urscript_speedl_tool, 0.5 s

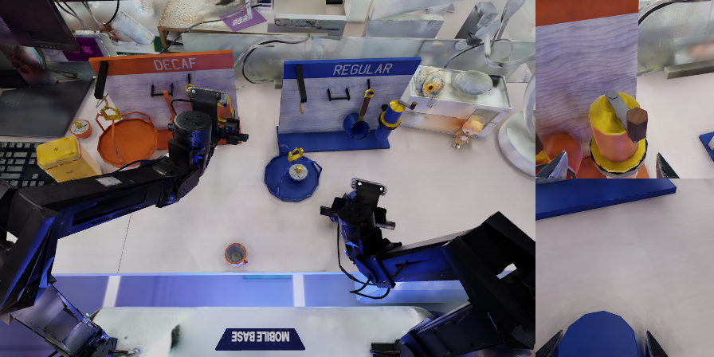R 232 698 329, 20 49 85, 97 1 -24, 47. L -101 560 473, 15 34 93, 99 1 -16, 55. Camera 716, 2 88 48, 100 -2 0

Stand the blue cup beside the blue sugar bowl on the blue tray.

speedl(in_tool([0.065, -0.008, -0.037, 0.08, 0.00, 0.14]), a=5) # right
rq_move(167) # right
speedl(in_tool([0.017, 0.075, -0.159, -0.65, 0.13, 0.02]), a=5) # left
rq_move(93) # left
